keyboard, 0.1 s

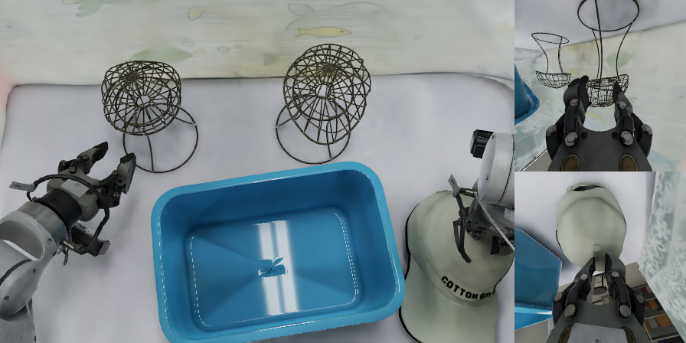R 335 773 149, 18 98 -6, 95 -19 -24, 17. L -215 770 269, 46 46 76, -87 3 50, 40. Camera 919, 0 95 30, 100 0 0

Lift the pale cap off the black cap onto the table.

R> x17
